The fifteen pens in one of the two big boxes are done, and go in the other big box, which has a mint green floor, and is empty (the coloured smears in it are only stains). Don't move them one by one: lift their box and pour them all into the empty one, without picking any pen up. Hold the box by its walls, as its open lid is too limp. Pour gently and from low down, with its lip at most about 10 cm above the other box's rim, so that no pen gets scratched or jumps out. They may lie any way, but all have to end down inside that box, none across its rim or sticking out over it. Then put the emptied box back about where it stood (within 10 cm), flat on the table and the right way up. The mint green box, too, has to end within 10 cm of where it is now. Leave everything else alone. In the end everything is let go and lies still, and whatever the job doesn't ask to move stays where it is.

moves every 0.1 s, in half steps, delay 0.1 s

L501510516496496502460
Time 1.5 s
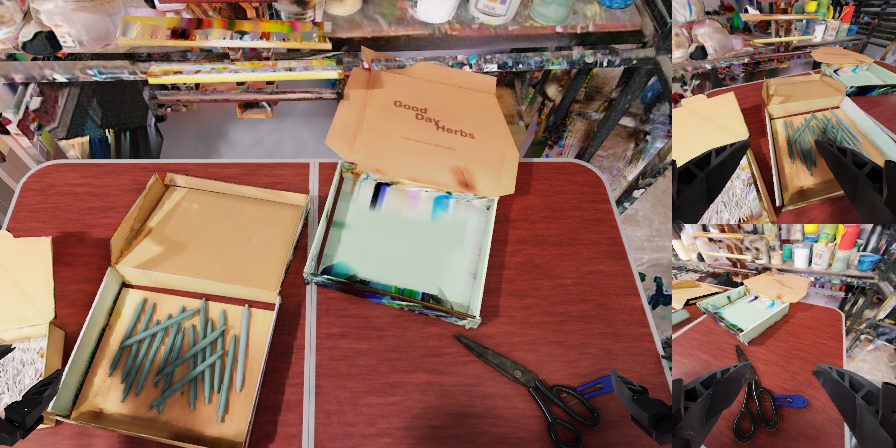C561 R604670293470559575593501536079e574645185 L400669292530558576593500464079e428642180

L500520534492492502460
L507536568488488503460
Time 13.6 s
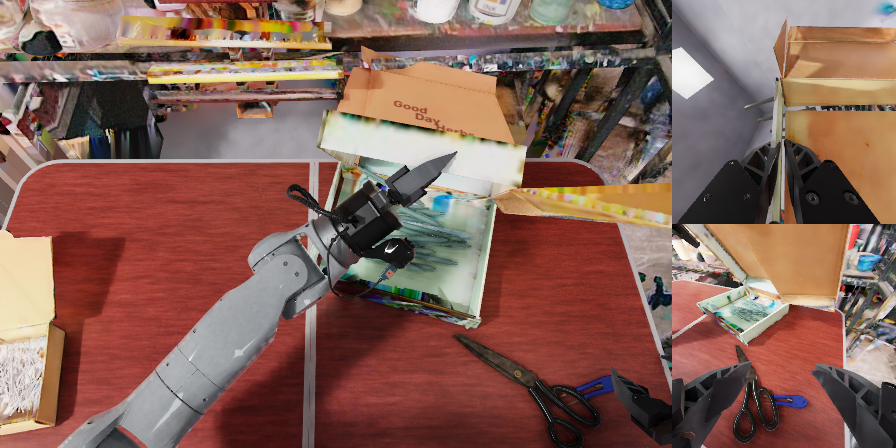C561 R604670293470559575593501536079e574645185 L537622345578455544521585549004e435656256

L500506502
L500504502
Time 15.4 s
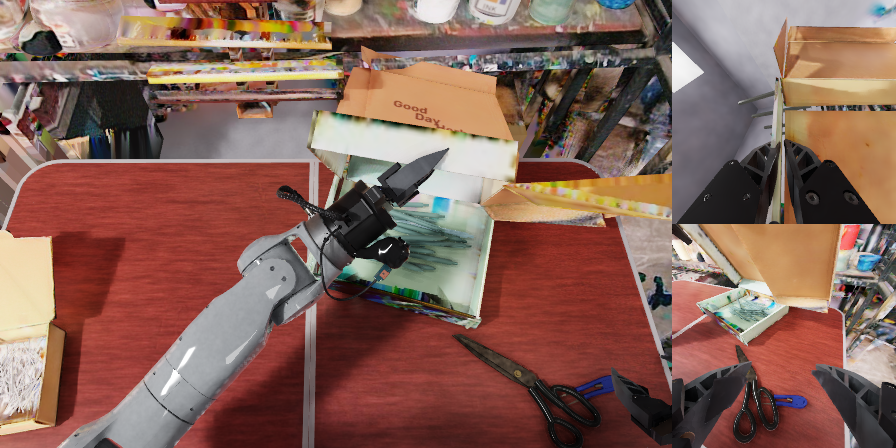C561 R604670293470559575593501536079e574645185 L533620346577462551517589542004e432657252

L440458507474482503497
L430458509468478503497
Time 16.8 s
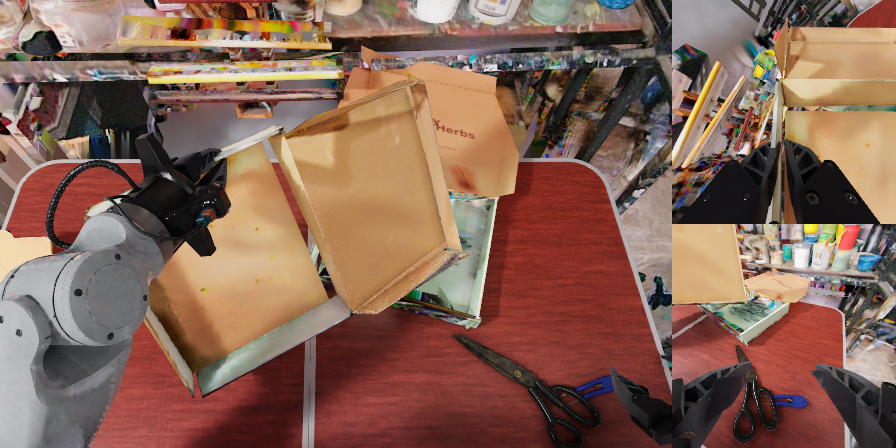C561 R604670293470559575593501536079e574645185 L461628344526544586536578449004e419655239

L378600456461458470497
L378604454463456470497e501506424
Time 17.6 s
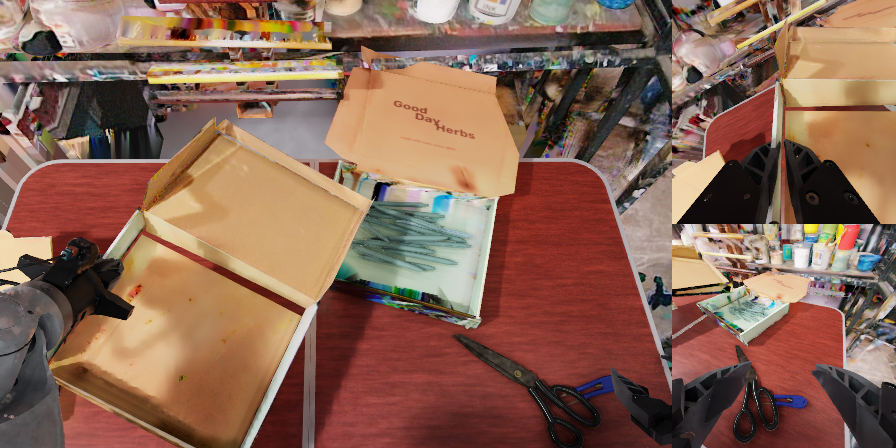C561 R604670293470559575593501536079e574645185 L418668326505572569591525467004e430660215

L444588459491466474497
L450584466495470478497
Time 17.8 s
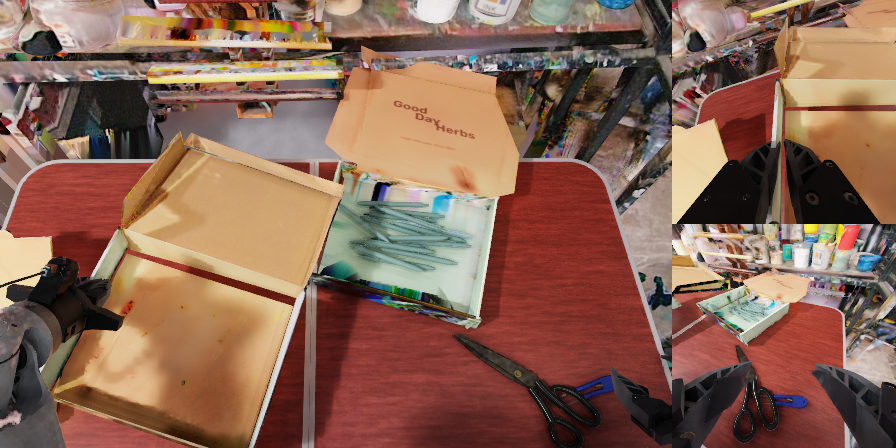C561 R604670293470559575593501536079e574645185 L410679321503574567597512481004e439662212

L463580472497476482497
L471578477497480484497
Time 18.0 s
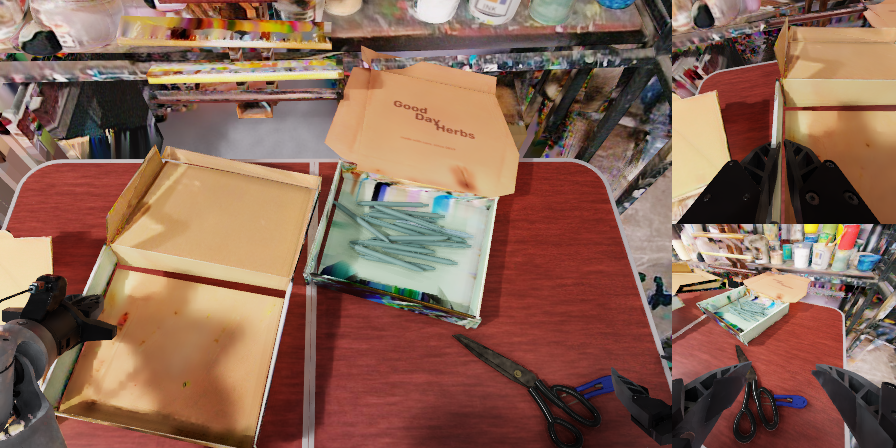C561 R604670293470559575593501536079e574645185 L407685319502575566599508488004e443662211

L483568485499488488497e549506518
L488560491498492492497e543504522
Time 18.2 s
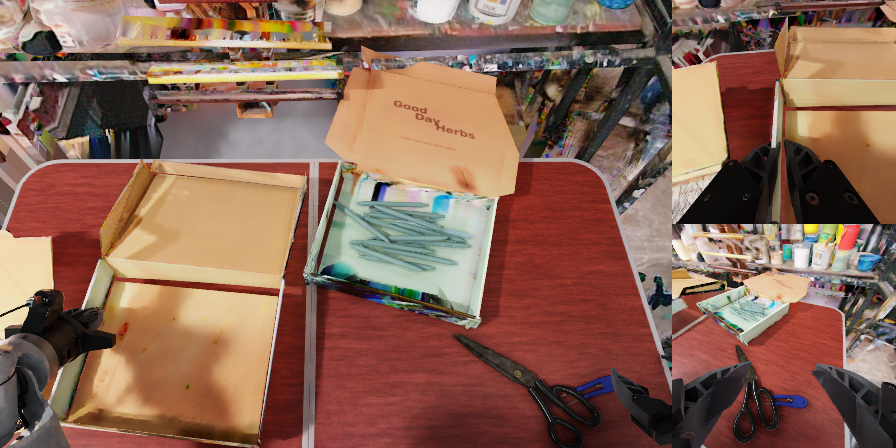C561 R604670293470559575593501536079e574645185 L404695316502576565600502495004e449663212

L496544500500496494497
L498538500
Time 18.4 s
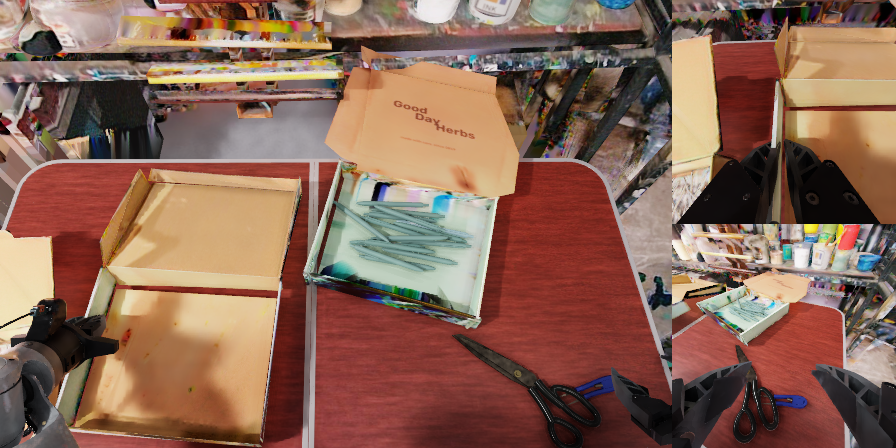C561 R604670293470559575593501536079e574645185 L404698316502576565600501496004e452663214

L500528500
L502522502
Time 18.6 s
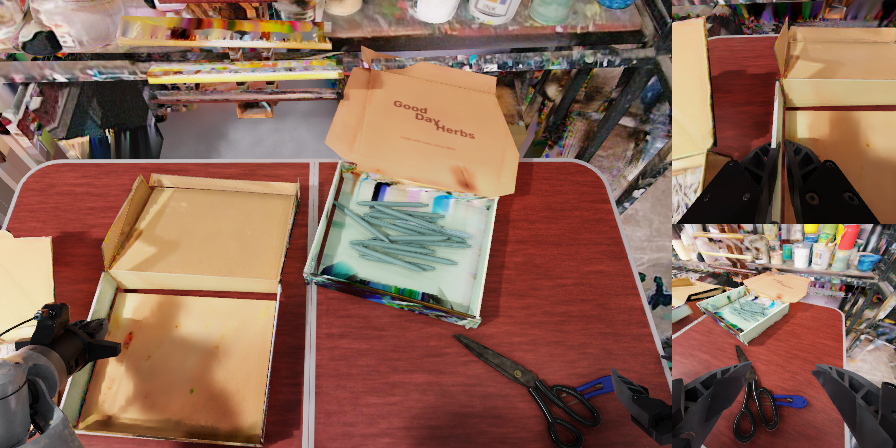C561 R604670293470559575593501536079e574645185 L403702316502576565600500496004e453663214

L500514502
L502510502
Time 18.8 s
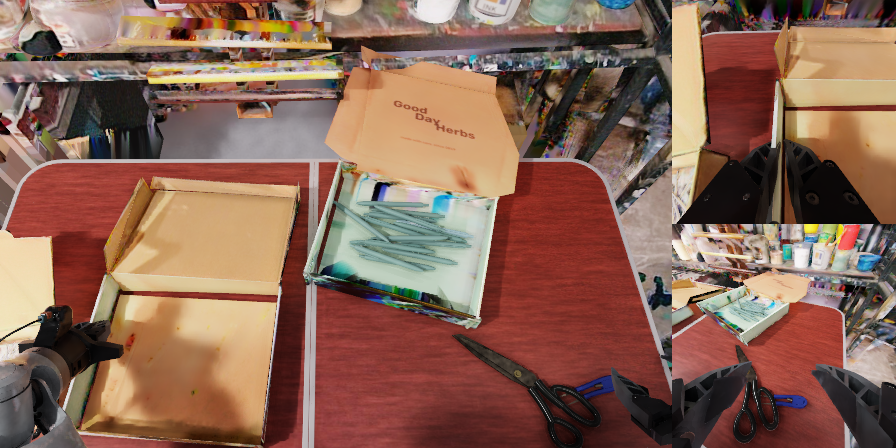C561 R604670293470559575593501536079e574645185 L403704316502576565600500496004e454663214

L502504502e512500511
Le510500508
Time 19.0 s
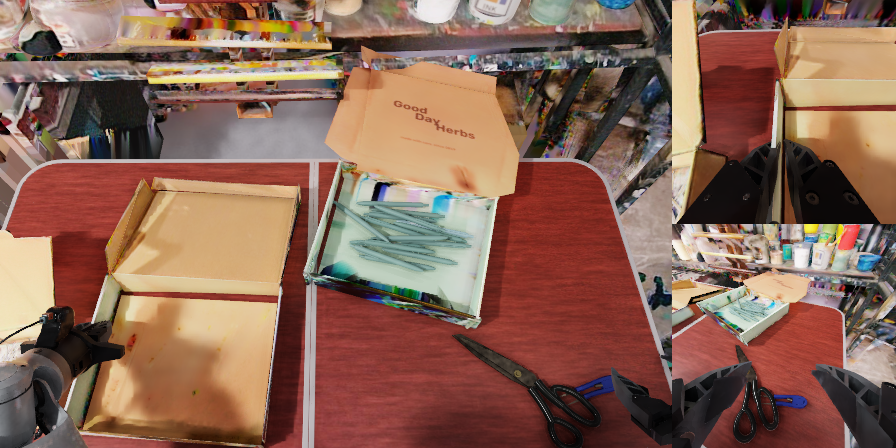C561 R604670293470559575593501536079e574645185 L403704316502576565600500496004e454663214

hold
hold
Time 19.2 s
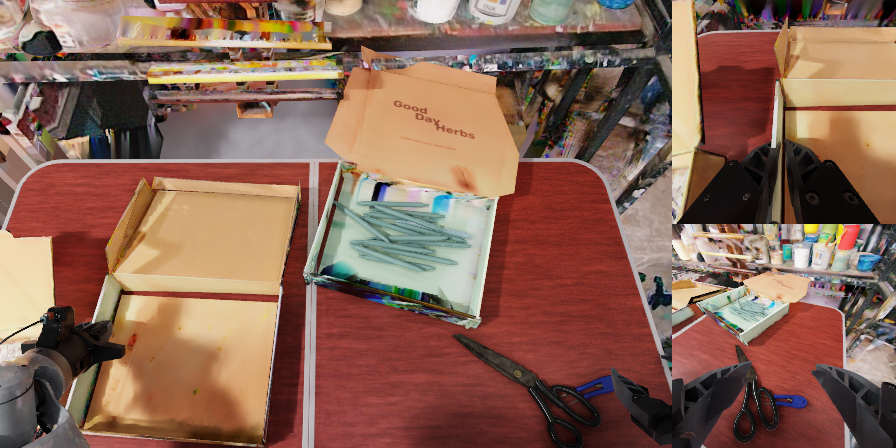C561 R604670293470559575593501536079e574645185 L404704316502575566600500496004e455663215

hold
L500502500500500500523
L500502500500500500523
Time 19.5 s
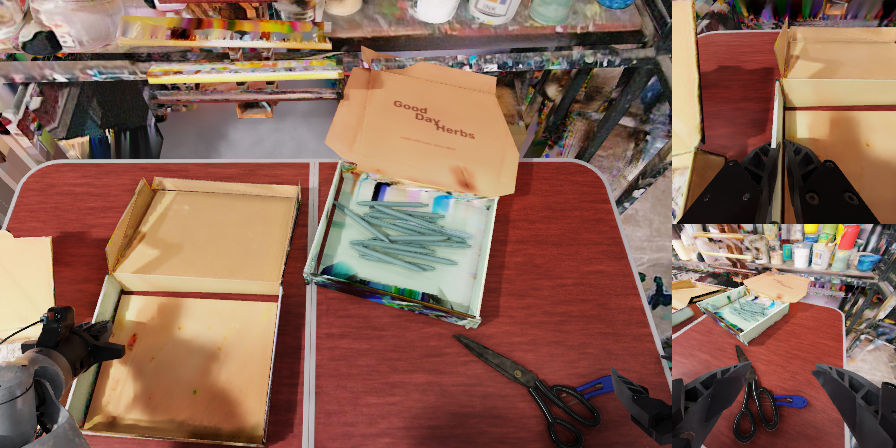C561 R604670293470559575593501536079e574645185 L404704316502576565600500496006e455663215

L500500500500500500517
hold
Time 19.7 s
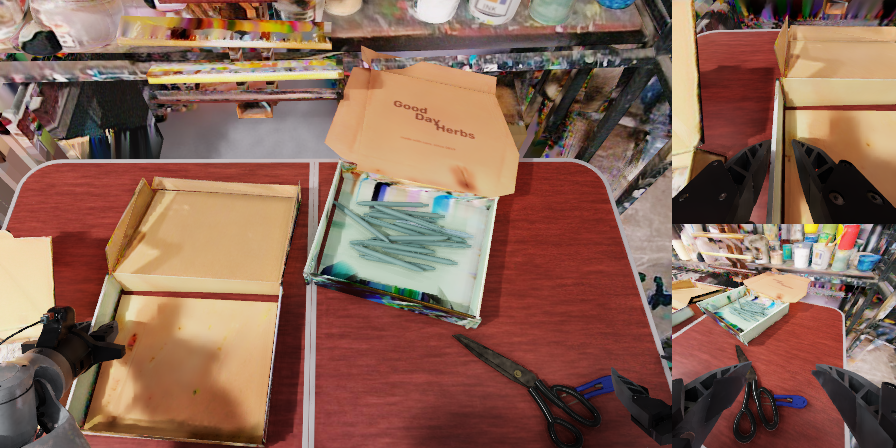C561 R604670293470559575593501536079e574645185 L404705316502576565600500496024e455663215

hold
hold
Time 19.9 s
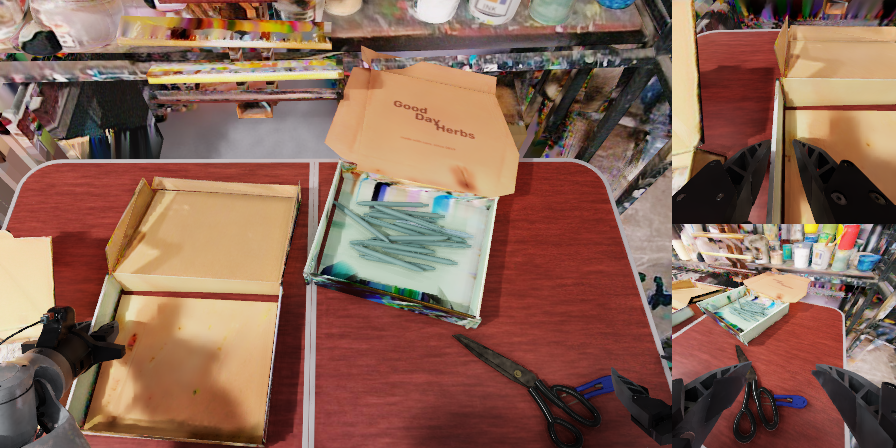C561 R604670293470559575593501536079e574645185 L404705316502576565600500496025e455663215

hold
L498482494
L497466488
L491436478
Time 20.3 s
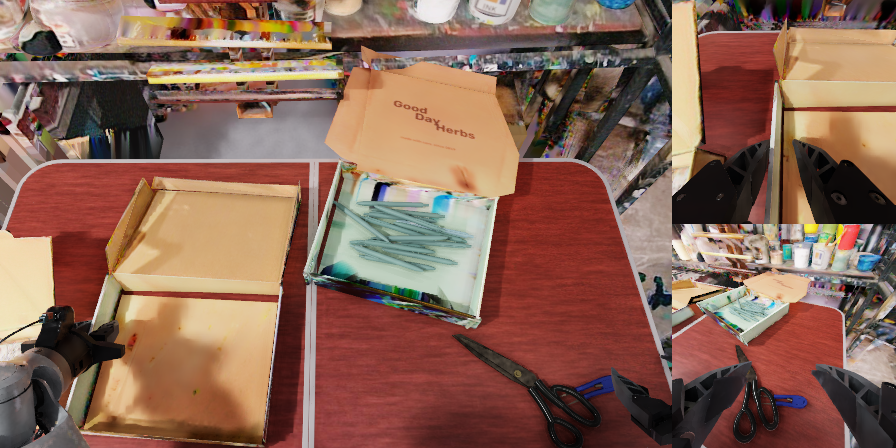C561 R604670293470559575593501536079e574645185 L404702315503575566600499496025e455663215

L491416468
L490404465
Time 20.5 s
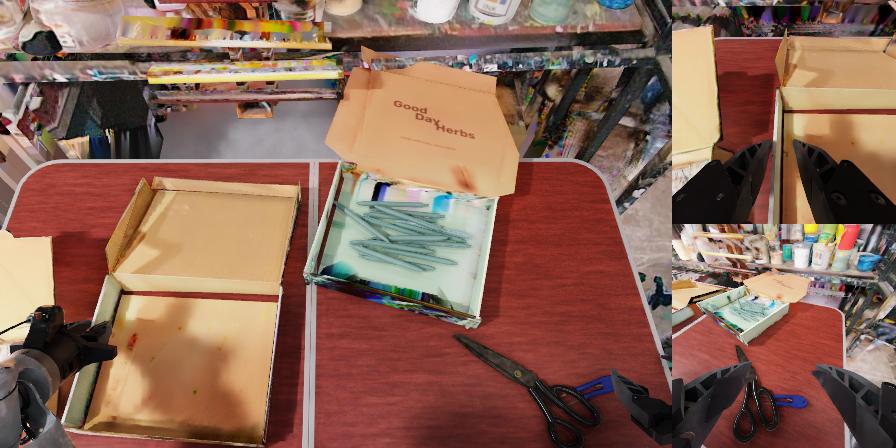C561 R604670293470559575593501536079e574645185 L404696313504576565600498496025e453663213

L490406463
L489426471
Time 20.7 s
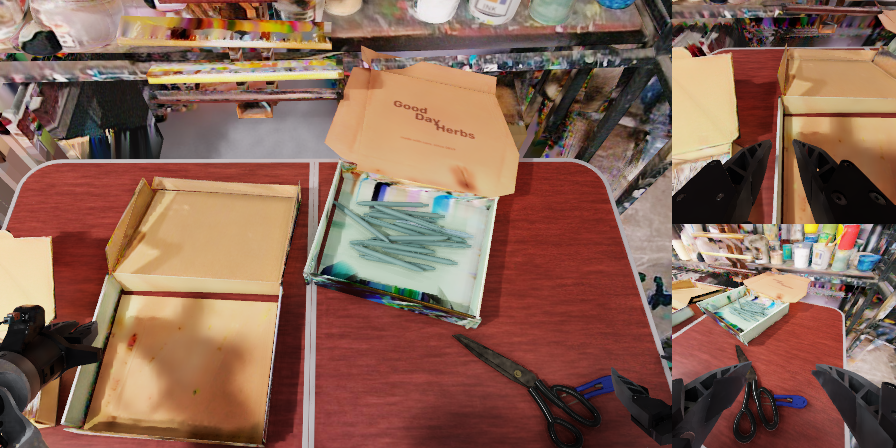C561 R604670293470559575593501536079e574645185 L403686310504575566600498496025e449662210

L491448480
L495476488
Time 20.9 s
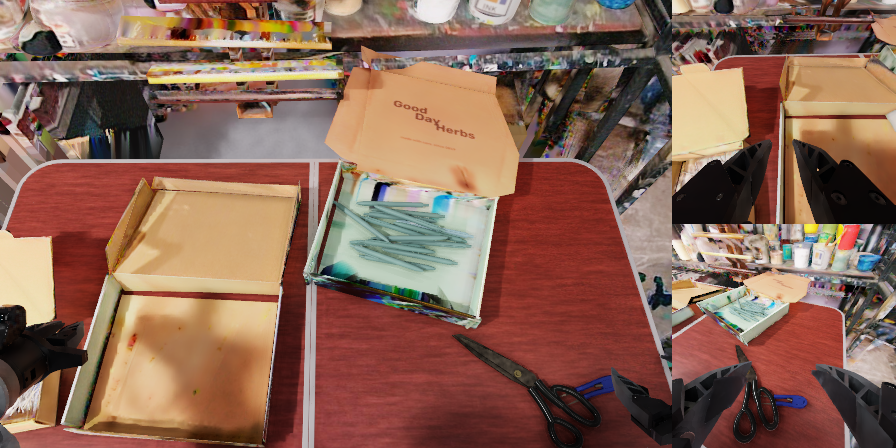C561 R604670293470559575593501536079e574645185 L402678307503575566600499496025e445661208

L496492494e489496487
hold
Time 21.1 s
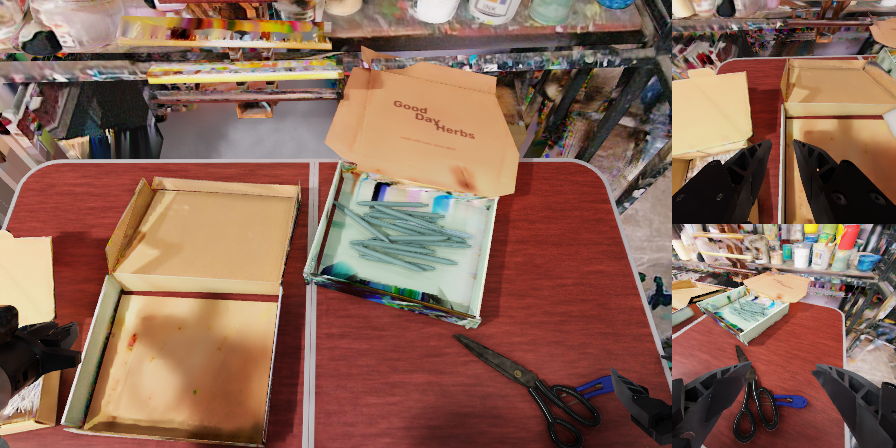C561 R604670293470559575593501536079e574645185 L402677306503575566600500496025e444661207

hold
hold
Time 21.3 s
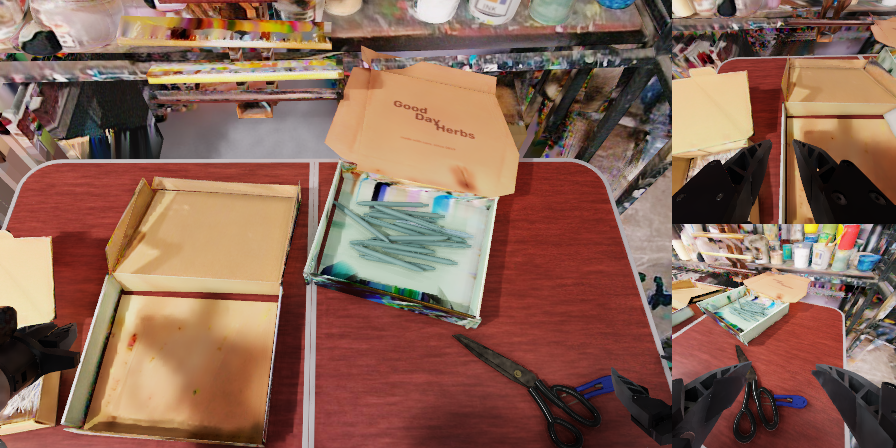C561 R604670293470559575593501536079e574645185 L402677306502575566600500497025e443661206

hold
hold
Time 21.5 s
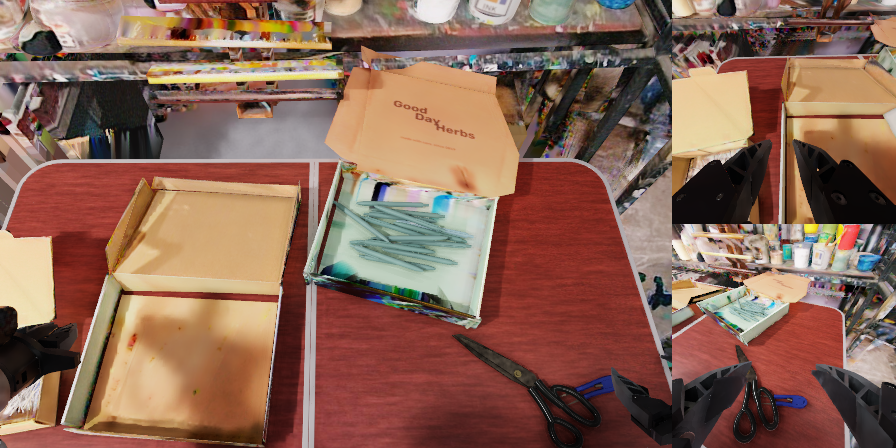C561 R604670293470559575593501536079e574645185 L402677306502575566600500497025e443661206

hold
hold
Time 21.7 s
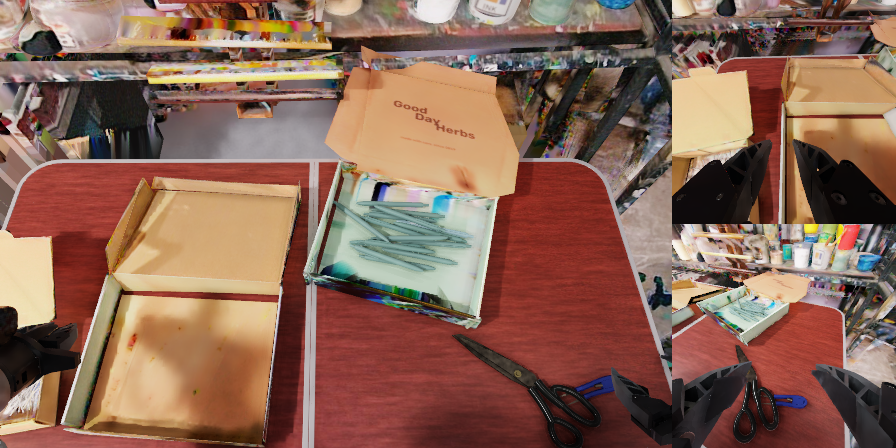C561 R604670293470559575593501536079e574645185 L402677306502576566600500496025e443661206

hold
hold
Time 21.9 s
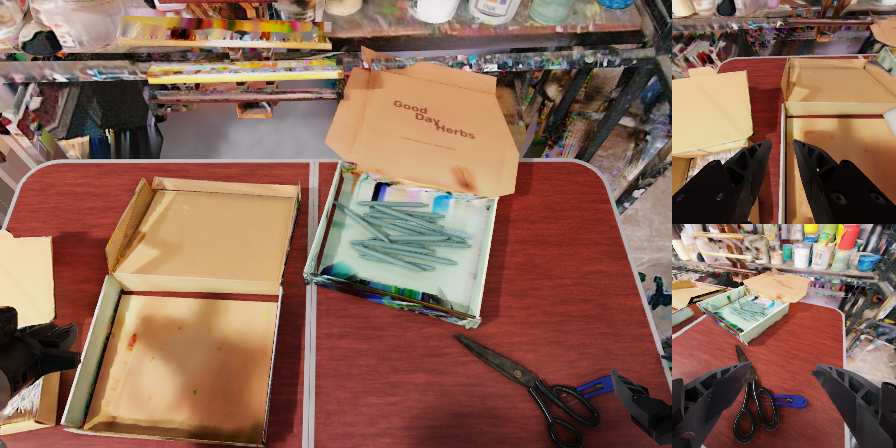C561 R604670293470559575593501536079e574645185 L402677306502576566600500496025e443661206

hold
hold
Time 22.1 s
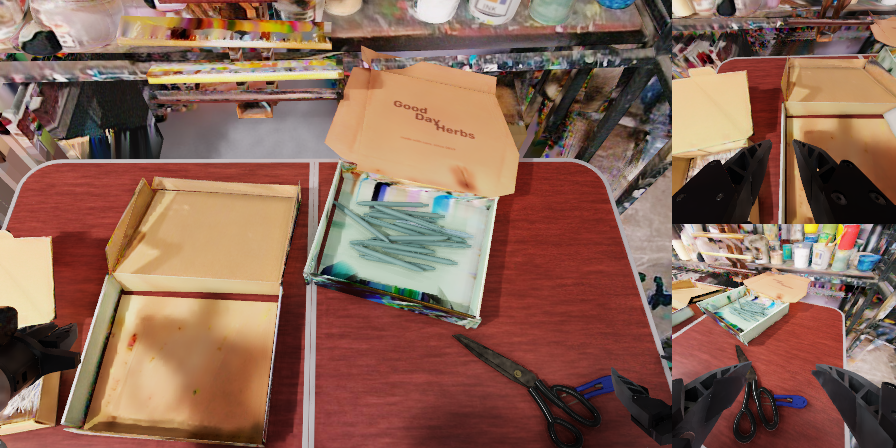C561 R604670293470559575593501536079e574645185 L402677306502576565600500496025e443661206

hold
hold
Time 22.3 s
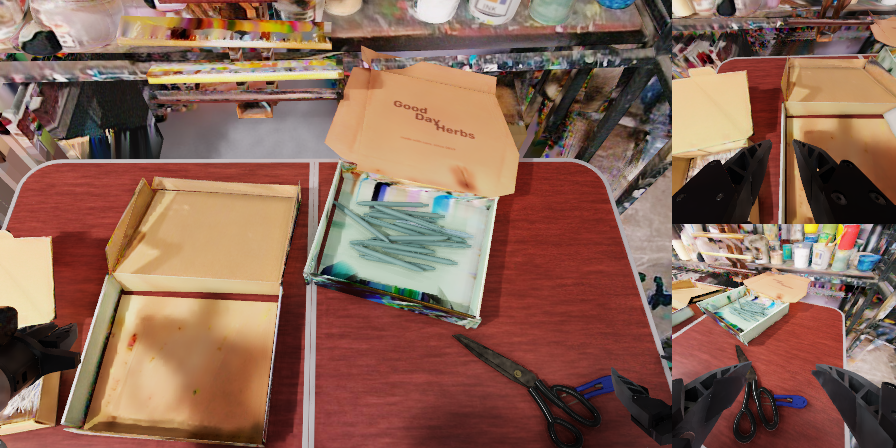C561 R604670293470559575593501536079e574645185 L402677306502576565600500496025e443661206

hold
hold
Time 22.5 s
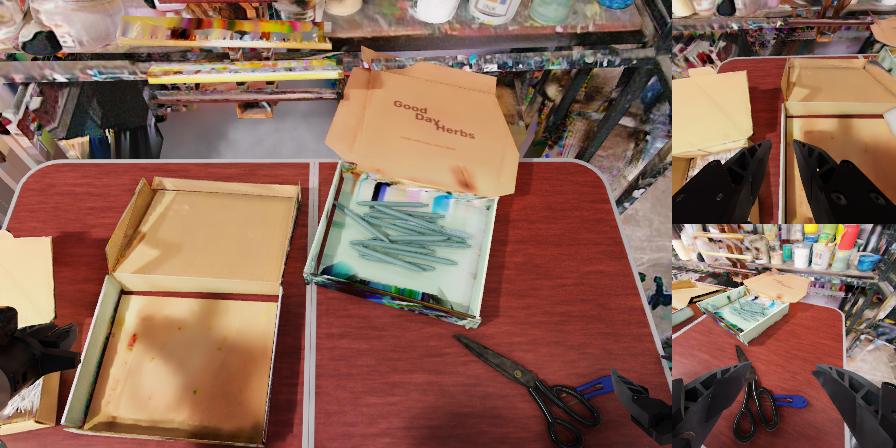C561 R604670293470559575593501536079e574645185 L402677306502576565600500496025e443661206

done
